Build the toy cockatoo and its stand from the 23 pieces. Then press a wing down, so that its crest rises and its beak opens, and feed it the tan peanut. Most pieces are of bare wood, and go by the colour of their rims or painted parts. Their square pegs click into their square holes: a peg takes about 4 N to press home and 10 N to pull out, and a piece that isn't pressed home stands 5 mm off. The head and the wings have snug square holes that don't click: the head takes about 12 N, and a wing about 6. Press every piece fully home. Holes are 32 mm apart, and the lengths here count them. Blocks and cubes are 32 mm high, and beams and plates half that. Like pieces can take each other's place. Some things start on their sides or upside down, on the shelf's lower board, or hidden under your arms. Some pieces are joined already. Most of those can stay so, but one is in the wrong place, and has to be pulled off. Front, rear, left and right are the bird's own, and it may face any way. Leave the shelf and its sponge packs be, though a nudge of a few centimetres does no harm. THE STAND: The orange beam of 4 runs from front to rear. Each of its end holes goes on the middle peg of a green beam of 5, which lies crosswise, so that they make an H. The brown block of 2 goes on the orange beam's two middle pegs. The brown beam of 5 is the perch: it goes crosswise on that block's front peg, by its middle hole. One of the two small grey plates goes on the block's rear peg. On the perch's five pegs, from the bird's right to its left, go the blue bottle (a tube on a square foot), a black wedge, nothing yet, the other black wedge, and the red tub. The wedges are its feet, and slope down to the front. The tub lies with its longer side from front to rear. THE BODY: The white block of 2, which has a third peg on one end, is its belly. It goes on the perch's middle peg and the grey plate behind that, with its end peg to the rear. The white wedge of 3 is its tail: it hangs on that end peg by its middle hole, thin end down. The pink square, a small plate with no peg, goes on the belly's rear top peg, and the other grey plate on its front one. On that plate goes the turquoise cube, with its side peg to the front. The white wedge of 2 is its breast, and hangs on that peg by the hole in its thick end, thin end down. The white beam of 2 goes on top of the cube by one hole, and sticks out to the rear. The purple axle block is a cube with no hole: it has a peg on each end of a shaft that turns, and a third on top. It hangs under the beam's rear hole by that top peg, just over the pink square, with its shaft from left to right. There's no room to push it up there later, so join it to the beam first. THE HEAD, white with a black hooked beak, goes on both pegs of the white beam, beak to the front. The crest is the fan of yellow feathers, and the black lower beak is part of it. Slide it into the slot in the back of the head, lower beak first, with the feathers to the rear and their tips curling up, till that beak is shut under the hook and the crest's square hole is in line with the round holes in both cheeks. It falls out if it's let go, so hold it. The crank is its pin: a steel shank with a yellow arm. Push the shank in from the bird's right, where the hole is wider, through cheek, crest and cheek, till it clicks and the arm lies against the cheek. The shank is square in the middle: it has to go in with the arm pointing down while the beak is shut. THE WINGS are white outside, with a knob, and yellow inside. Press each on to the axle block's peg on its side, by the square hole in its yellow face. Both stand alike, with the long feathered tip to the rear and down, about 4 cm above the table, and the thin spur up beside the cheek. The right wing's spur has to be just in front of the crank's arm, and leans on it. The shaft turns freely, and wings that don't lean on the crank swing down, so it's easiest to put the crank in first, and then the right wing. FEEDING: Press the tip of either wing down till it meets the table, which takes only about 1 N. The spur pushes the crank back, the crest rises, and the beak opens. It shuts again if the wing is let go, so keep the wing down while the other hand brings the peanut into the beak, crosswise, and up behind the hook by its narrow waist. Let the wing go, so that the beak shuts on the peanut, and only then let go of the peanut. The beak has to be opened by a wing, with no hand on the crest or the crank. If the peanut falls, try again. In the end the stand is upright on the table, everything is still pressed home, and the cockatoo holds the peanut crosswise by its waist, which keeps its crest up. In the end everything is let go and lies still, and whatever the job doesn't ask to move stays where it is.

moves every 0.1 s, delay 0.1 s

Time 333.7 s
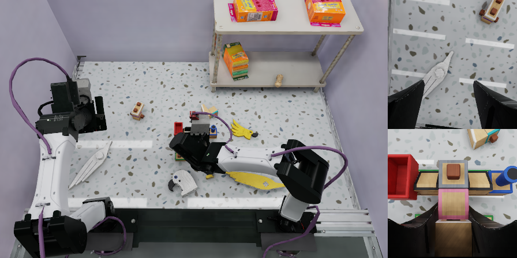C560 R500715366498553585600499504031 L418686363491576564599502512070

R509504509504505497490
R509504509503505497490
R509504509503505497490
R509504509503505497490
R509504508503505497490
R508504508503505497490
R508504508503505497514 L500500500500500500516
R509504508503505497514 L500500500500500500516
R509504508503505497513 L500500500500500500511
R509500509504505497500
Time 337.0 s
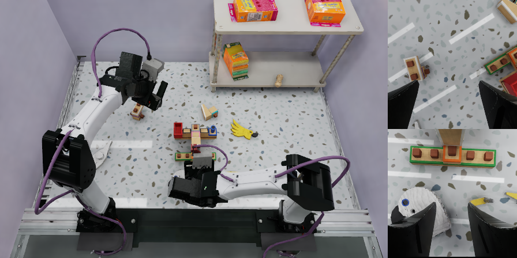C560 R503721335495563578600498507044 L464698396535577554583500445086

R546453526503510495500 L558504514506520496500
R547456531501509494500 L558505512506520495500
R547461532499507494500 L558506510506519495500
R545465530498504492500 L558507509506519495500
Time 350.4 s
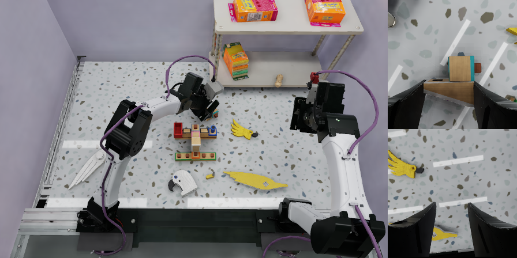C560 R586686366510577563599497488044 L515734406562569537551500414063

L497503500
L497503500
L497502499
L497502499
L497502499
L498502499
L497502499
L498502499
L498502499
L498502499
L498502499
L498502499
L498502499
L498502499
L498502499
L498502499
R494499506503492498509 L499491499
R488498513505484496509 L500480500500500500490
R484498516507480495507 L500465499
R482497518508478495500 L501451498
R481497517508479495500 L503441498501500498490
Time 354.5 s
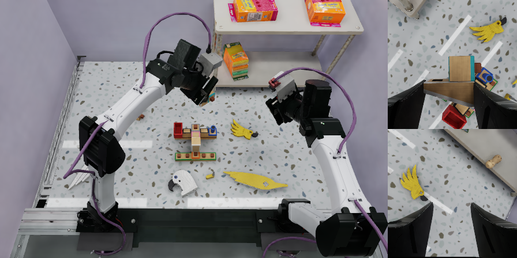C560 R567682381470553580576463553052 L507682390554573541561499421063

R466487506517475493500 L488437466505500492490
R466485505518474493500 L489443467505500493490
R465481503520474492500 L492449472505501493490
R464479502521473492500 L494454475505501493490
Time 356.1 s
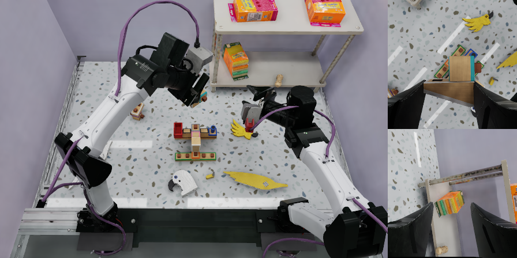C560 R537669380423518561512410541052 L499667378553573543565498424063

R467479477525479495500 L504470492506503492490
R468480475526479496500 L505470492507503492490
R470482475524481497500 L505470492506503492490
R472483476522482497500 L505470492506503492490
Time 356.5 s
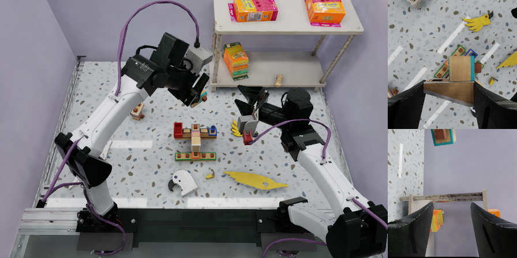C560 R530665376414510550501402521052 L499667378553573543565498424063

R474484479519485498500 L505470492506503492490
R475487482516487499500 L505470492506503492490
R481493486511490499500 L505470492506503492490
R483497490507492499500 L505471492506503493490
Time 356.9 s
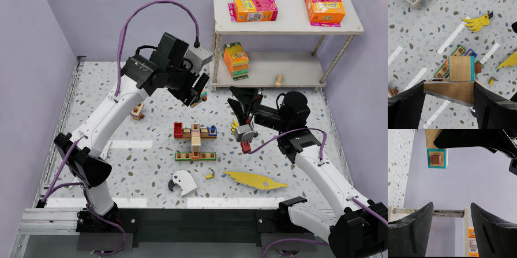C560 R524661372409503540498400503052 L499666377554572544565498424063

R484500494504494499500 L505476494505503494490
R483502495502494499500 L505486497503503496490
R484502495501495500500 L504498500501502498490
R486500497501497500500 L505503501
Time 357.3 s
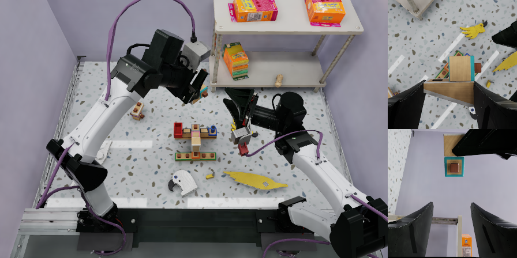C560 R520660370407502536497400497052 L499658375558567547564499423063

R487499499 L505504501
R488500500 L505504501
R490500502 L505504501
R492498502 L505504501
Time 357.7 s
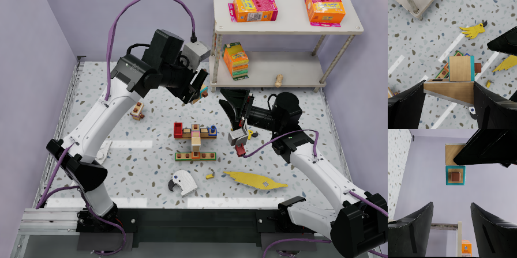C560 R517661370406502534497400496052 L499658375558567547564499423063

R493496501 L504504501
R495496500 L504504502
R496495500 L503504501
R496495500 L503505501
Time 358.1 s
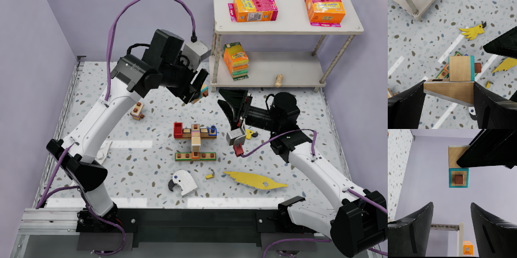C560 R516662370406502534497400497052 L500658376558566547564499423063

R496495499 L502505501
R496495499 L502505501
R496495499 L502505501
R496495499 L502505501
R496495499 L502505501
R496495500 L502505501
R498495500 L501505501
R499497501 L501503501
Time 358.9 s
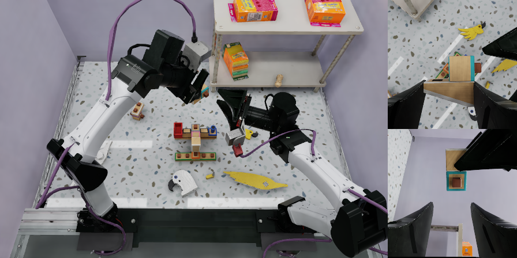C560 R516661370406502534497400496052 L500658376559566546563498423063

L501502501
L500502501
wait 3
L500502501
hold
hold
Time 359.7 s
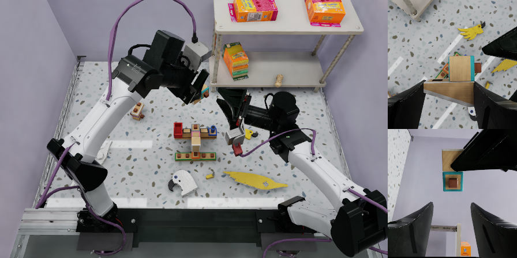C560 R515660370406501534497400496052 L500659376559566546563498422063

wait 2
R494501502
R489501503500499500500
R482501506
R481500507
R486496507
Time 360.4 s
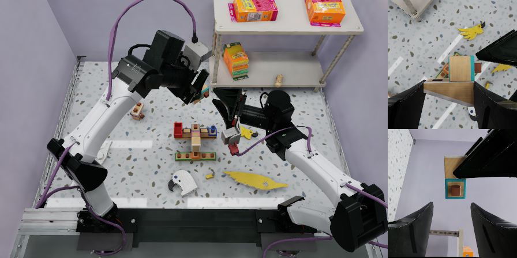C560 R511662371405503532496400497052 L500659376559566546563498422063

R489494506503501501500
R492492506503501502500
R491493505503501502500
R492495504
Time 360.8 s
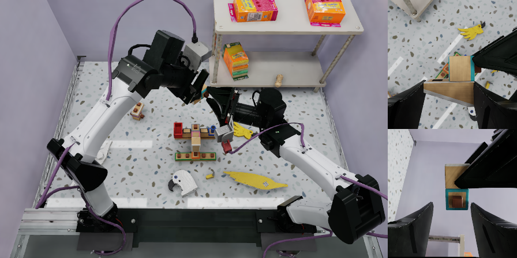C560 R507662373405503532496400498052 L500659376559566546563498422063

R493495504
R493493504
R492493504
R494493503
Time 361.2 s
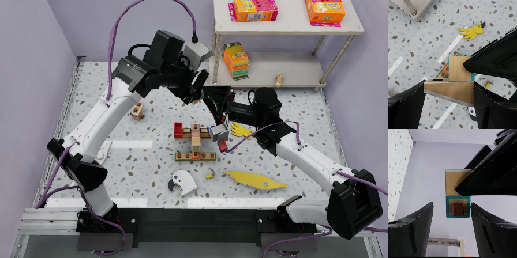C560 R504662374405503532496400497052 L500659376559566546563498422063

R497494502
R500494502
R501494501
R500494501
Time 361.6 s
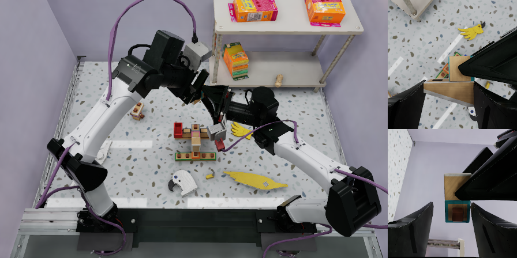C560 R503662374405503532496400497052 L500659376559566546563498422063

R500494501
R500495501
R500495500
R500495500
R500495500
R500495500
R500495500
R500495500
R501495500
R501497500
hold
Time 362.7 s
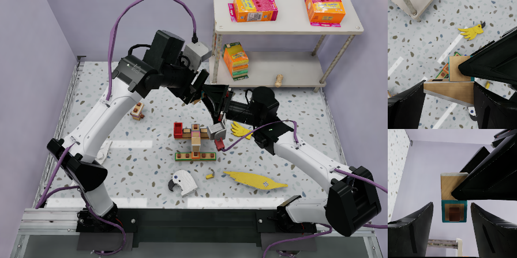C560 R503661374406502533497400496052 L500659376559566546563498422063

hold
hold
hold
R500500500499500500460
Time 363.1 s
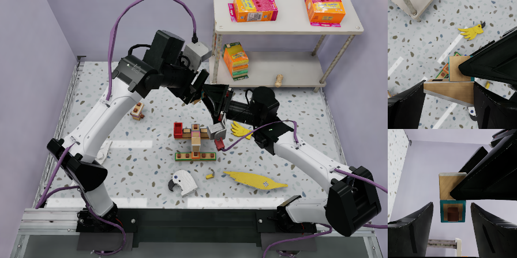C560 R503661374406501533497400495052 L500659376559566546563498422063

R500500500499500500460
R500500500500500500460
R500500499500500500469
R500500499501500499469
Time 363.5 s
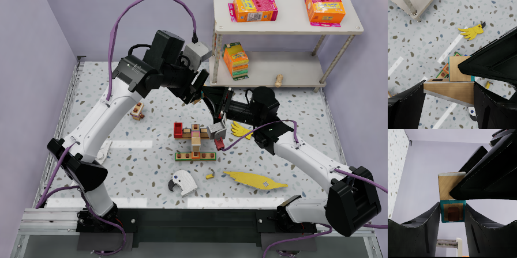C560 R503661374406501533497400496031 L500659376559566546563498422063

R500500499501500499469
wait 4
L500500500499500500518
L500500500499500500518
L500500500499500500517
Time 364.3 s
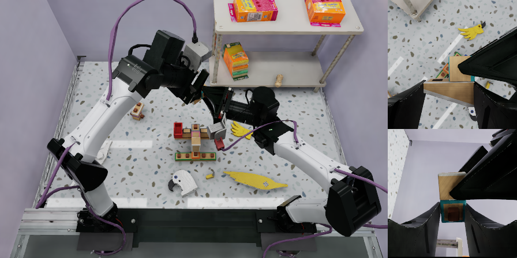C560 R503661374406501533497400496031 L500659376559566546563498422071

L500498499
L499496498
R501498500 L499496498
R501497500 L499496498
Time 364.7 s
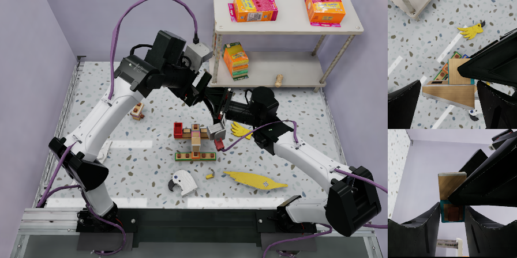C560 R503661374406502533496400496031 L501660376559567545563498422080

R501498500 L493489494
R501498500 L487482489
R501497500 L476471482
R501497500 L469462474
R501497500 L471467477
R501497500 L477475480
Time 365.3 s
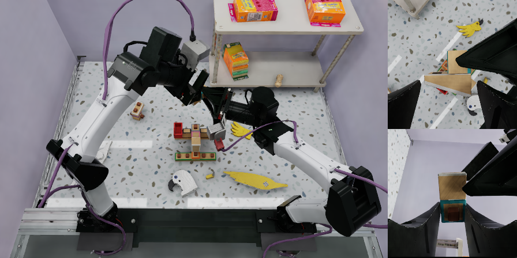C560 R503661374406502533496400496031 L498655373559567545562497422080

R501497500 L484483484
R501497500 L489488488
R501498500 L491488490
R501498500 L491487492
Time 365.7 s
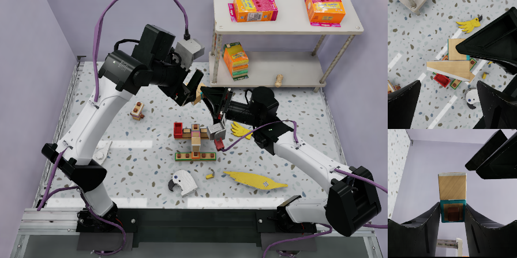C560 R503661374406502533496400496031 L495653371559568544562497422080

L492487492503500499500
L492486492503500499500
L492486492503500499500
L492486492503500499500
L492486492503500499500
L492486492503500499500
L492487493503500498500
L494488495503499498500
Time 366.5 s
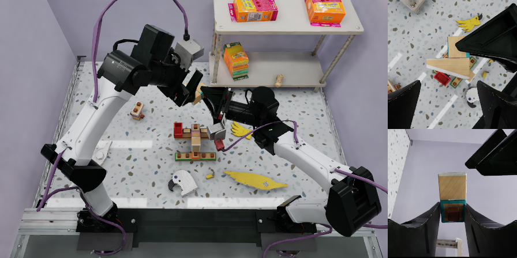C560 R503661374406502533496400495031 L494652370559568544562497422080

L496492497
hold
L500503503
L500504503
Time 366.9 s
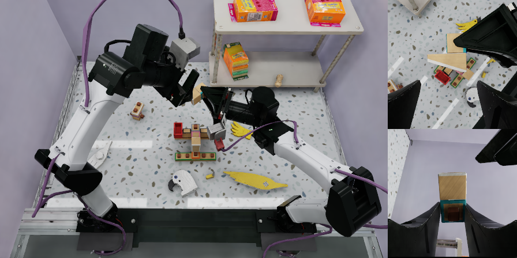C560 R503661374406502533496400496031 L492649368560566546562498422080

L500504503
L500504503
L500504503
L500504503
L500504503
L500504503
L500504503
R513501506499500500490 L499504506499501501500
R527503513498500500490 L498503509499503501500
R538504518496500500490 L498503511499504501500
R529505512496499500490 L501503508498505501500
R523508510491498500490 L502512508498507502500
R520511513485498500490 L501519509497509502500
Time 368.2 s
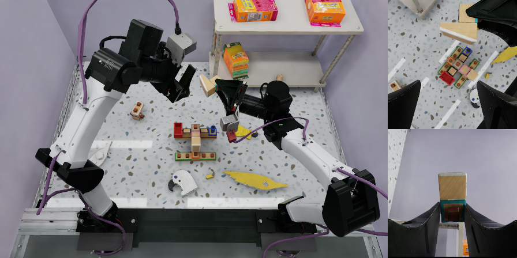C560 R515661381408501538497400497031 L491648371560565546561499421080

R520513515483498500490 L500521510497509502500
R521519522478502500490 L499527512497510501500
R514529523472502500490 L500530513498511500500
R508534522467504500490 L499533514498512499500
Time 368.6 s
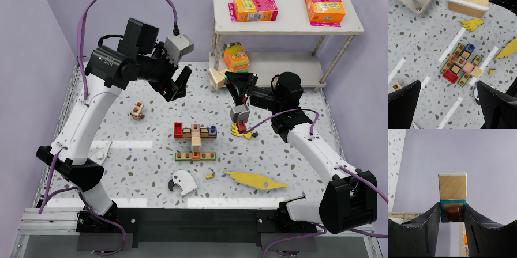C560 R522658387409502540500400505031 L488652374562567542557499418080

R506534521465505500490 L498528513501512498500
R505534518464507501490 L498521511503512496500
R506535518464509501490 L498518508504513494500
R505537517463511500490 L496516506505512493500
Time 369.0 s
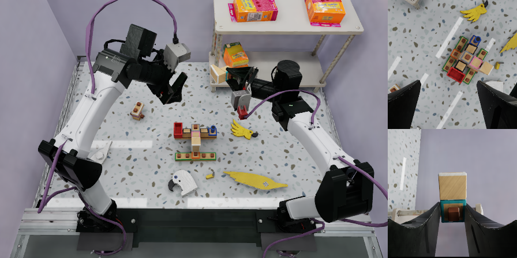C560 R523660392410510542503404529031 L485664378563570534551496414080

R504537516463512500490 L495515505506512493500
R503537514464513500490 L496516504506512493500
R502537511464514500490 L496516503506512493500
R501537508465514500490 L494522502506513492500
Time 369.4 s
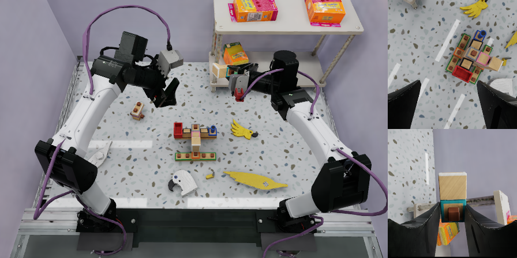C560 R524663398415520548509415552031 L481671380568567531545496411080

R498535506465514500490 L490528501507514491500
R496534503466514500490 L488532499508514490500
R496534501466515499490 L488533498509514489500
R497532498473512499490 L495520498508512490500
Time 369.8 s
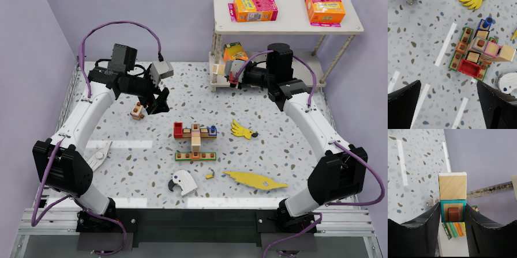C560 R524666401420531552519431570031 L475683381573563526538495407080

R497531497473513499490 L498515497509512490500
R497531496473514499490 L499513496509511490500
R495528497472516499490 L498517493507510490500
R494528497471517499490 L498518493506508492500
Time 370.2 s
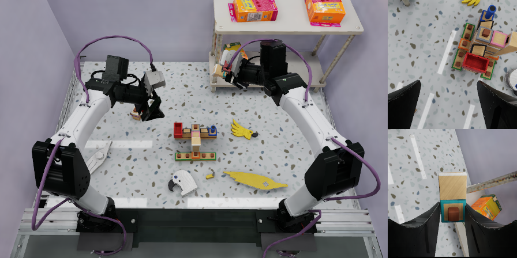C560 R523668402427541554529447579031 L471690380579557525531498405080

R495529494471518499490 L502512495505507493500
R496529493470520498490 L504508495505506494500
R496529491471521498490 L505504495504505494500
R495527489471522498490 L504502495502504495500
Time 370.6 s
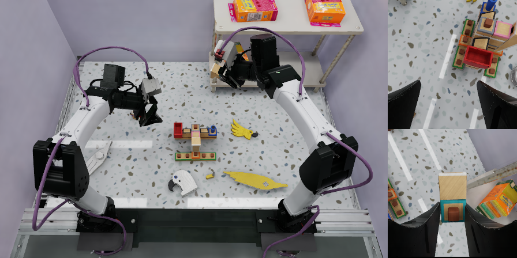C560 R520670402435551556544465583031 L469696380581553524528501404080

R495527488472522498490 L505500495501504496500
R496526487473523497490 L505499495500504496500
R496526486474524497490 L505500494499503496500
R496525485475525496490 L505500494499503496500
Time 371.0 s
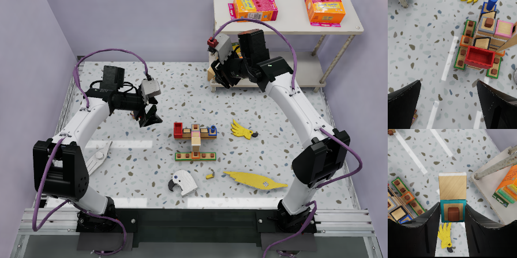C560 R518671401445561557560482578031 L469696380582552524527503404080

R496524483476526496490 L504500494499503497500
R496523483477527496490 L504501493498503497500
R496522481479528495490 L504501492498503497500
R496522480480528494490 L504501492498503497500
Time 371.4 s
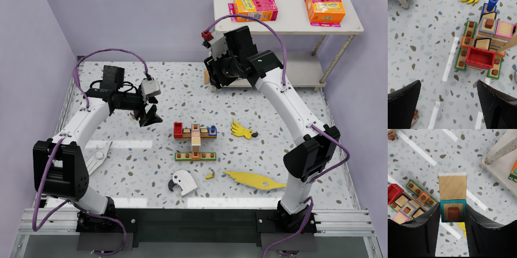C560 R514671399457570556576495565031 L469696381582551525526504404080

R496521479481529494490 L504501492498503497500
R496521477482529493490 L504501492498503497500
R496521476484530493490 L504501492498503497500
R496522474485530492490 L503501493498502497500
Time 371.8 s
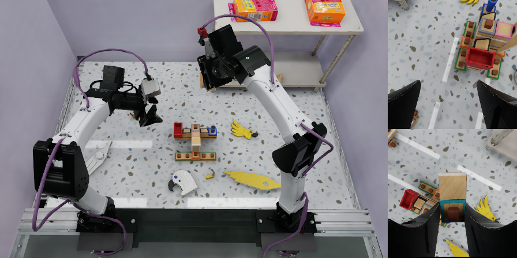C560 R510671395470577556590502544031 L470696380583551524526504403080

R497523473487528491490 L502501494498502498500
R498523474489526491490 L501500496
R500525475491522490490 L501499498
R502525477492519490490
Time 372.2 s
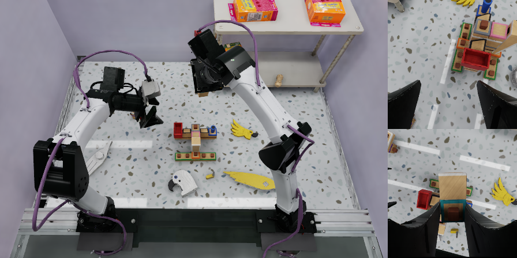C560 R505673389483582555597505522031 L470696379584549522524502403080

R501528478494516490490
R499529478495514491490
R499533478496511491490
R499534478496508491490
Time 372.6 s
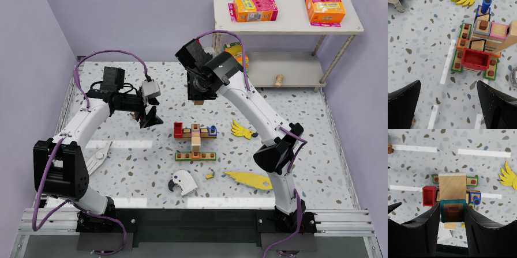C560 R502677383493585552600503508031 L470696379584549522524502403080

R502522485499506493490
R503511490502504496490
R505506493504504497490
R507505493503503497490
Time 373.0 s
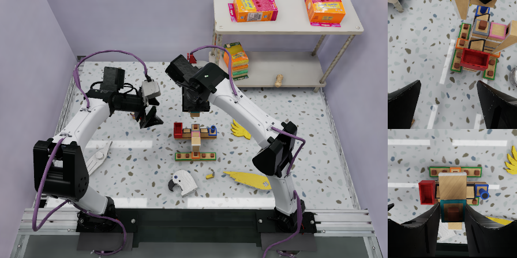C560 R499686379499587549600499503031 L470696379584549521524501403080

R506507492503502496490
R506508493502501496490
R507510493502500495490
R507509494502500495490
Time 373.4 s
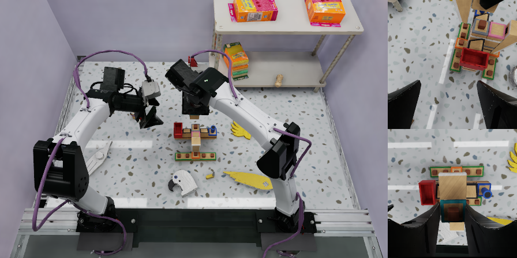C560 R499688378499587550600501502031 L470696379584550521524501403080

R507508494502500495490
R507507494502500495490
R508506494501500495490
R509505494501500494490
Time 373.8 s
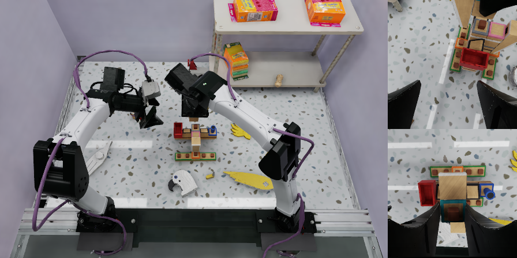C560 R498691377498587550600501502031 L470696379584550521524501403080

R509503495501500494490
R510503494501500494490
R510503494501500494490
R510503494501500494490
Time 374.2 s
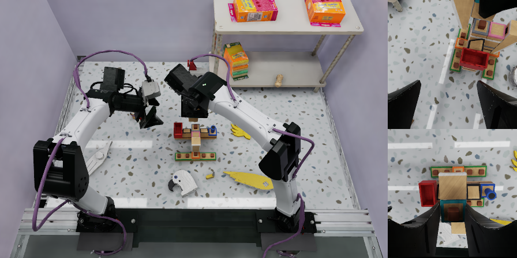C560 R498691377498586550600501501031 L470696379584550521524501403080

R510503494501500494490
R511502494501500494490
R511502494501500494490
R511502494501500494490
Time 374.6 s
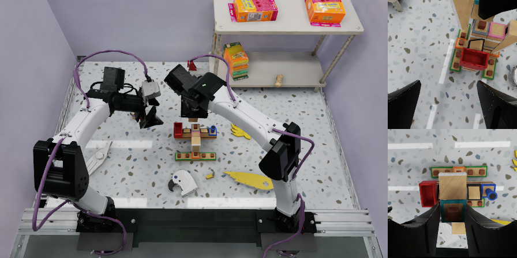C560 R498691377498586550600501501031 L470696379584550521524501403080

R511502494501500494490
R511502494501500494490
R511502494501500493490
R511502494501500493490
R511502494501500493490
R511502494500499494490
R511502494500499494490
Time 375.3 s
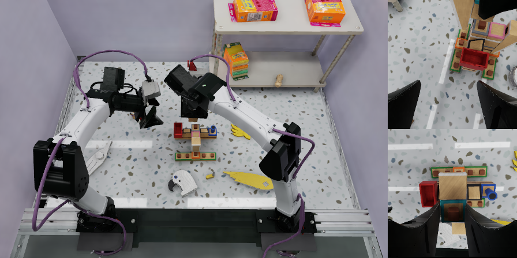C560 R498691377498586551600501501031 L470696379584550521524501403080

R511502494500499494490
R510502495500500494490
R510502495500499494490
R509503494500499494490
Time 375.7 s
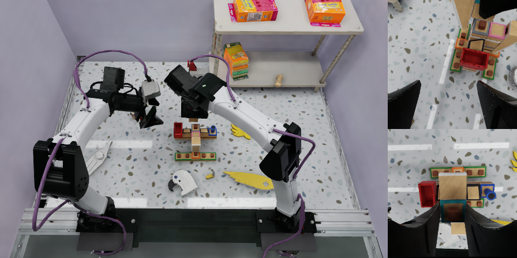C560 R498691377499586551600501501031 L470696379584549521524501403080

R509503494499499495490
R509503494499499495490
R510503495499499495490
R510503495499499495490
R510503494499499495490
R510503495499499495490
R509503495499499495490
R509502495499499495490
